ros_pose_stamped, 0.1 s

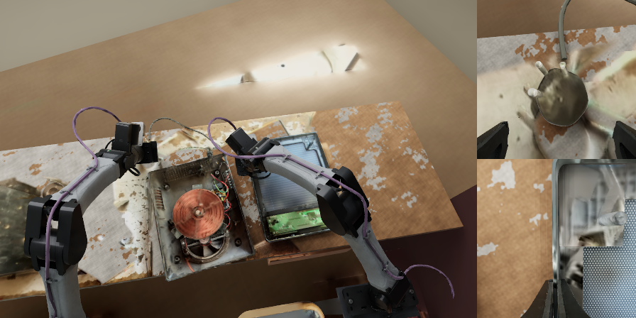R 455 -103 27, 36 1 -93, 5 -100 1, 3. L 552 253 56, 59 -4 -80, -7 -100 0, 76. Camera 5 -1 951, 46 -7 -88, -14 -99 0
right_pose: {position: {x: 0.4554, y: -0.1027, z: 0.0265}, orientation: {x: -0.983, y: -0.024, z: -0.181, w: 0.001}}
right_gripper: {position: 0.0029}
left_pose: {position: {x: 0.5518, y: 0.2527, z: 0.0562}, orientation: {x: 0.949, y: -0.034, z: 0.312, w: 0.011}}
left_gripper: {position: 0.0756}

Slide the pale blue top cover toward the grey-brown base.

right_pose: {position: {x: 0.4448, y: -0.0897, z: 0.0306}, orientation: {x: -0.984, y: -0.044, z: -0.172, w: 0.008}}
right_gripper: {position: 0.0000}
left_gripper: {position: 0.0753}
